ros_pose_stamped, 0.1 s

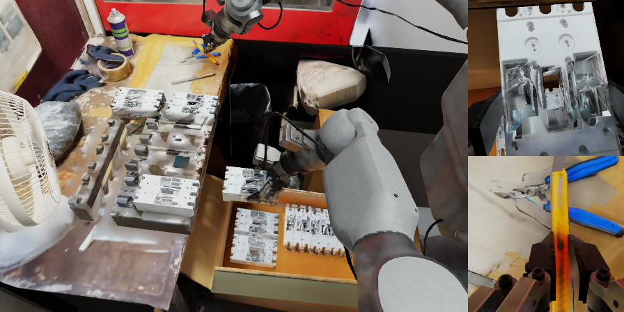R 672 -476 290, 42 -35 -84, -72 -69 -7, 14. L 469 25 287, 53 -8 -84, -3 -100 7, 77. Camera 457 451 990, 8 -58 -81, -99 -13 0
right_pose: {position: {x: 0.6720, y: -0.4758, z: 0.2900}, orientation: {x: 0.879, y: -0.384, z: 0.271, w: 0.080}}
right_gripper: {position: 0.0144}
left_pose: {position: {x: 0.4692, y: 0.0252, z: 0.2874}, orientation: {x: 0.960, y: -0.006, z: 0.277, w: 0.040}}
left_gripper: {position: 0.0767}

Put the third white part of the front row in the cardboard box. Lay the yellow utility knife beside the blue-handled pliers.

right_pose: {position: {x: 0.6641, y: -0.4795, z: 0.2926}, orientation: {x: 0.856, y: -0.432, z: 0.269, w: 0.092}}
right_gripper: {position: 0.0000}
left_pose: {position: {x: 0.4584, y: 0.0334, z: 0.2549}, orientation: {x: 0.961, y: -0.011, z: 0.274, w: 0.041}}
left_gripper: {position: 0.0364}
